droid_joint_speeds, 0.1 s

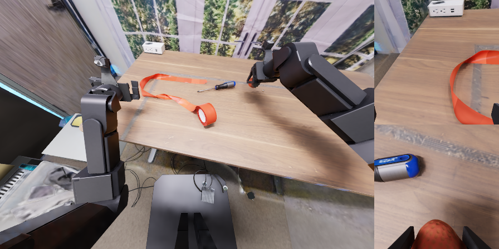R joints -47 46 46 -104 -52 -37 80, 619 -275 96, 50 5 -87, 9 -100 -1, 39. L joints 9 -13 5 119 7 -2 -57, 578 277 121, 95 6 -30, 2 -99 -14, 99. Torso joints 80. Base. Camera 217 27 400, 50 -1 -86, -1 -100 0

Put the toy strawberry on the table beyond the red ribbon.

[-0.41, -0.69, 0.26, 0.84, 0.10, 0.26, -0.10, 0.72, 0.00, 0.00, 0.00, 0.00, 0.00, 0.00, 0.00, 0.01, 0.000, 0.000, 0.000, 0.00]
